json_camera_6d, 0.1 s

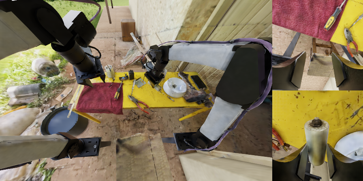R 133 -41 545, -13 45 88, 75 -54 39, 40. L -191 -42 376, -8 26 96, 93 -34 17, 56. Camera 515, 2 -55 -84
{"right": {"position": [0.133, -0.041, 0.545], "rotation": [-0.652, -0.711, 0.263, 0.747, -0.541, 0.388], "gripper": 0.040}, "left": {"position": [-0.191, -0.042, 0.376], "rotation": [-0.371, -0.904, 0.211, 0.925, -0.340, 0.168], "gripper": 0.056}}

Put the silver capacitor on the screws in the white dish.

{"right": {"position": [0.169, -0.052, 0.529], "rotation": [-0.517, -0.801, 0.301, 0.849, -0.434, 0.302], "gripper": 0.000}, "left": {"position": [-0.166, -0.029, 0.395], "rotation": [-0.468, -0.860, 0.205, 0.876, -0.419, 0.240], "gripper": 0.056}}
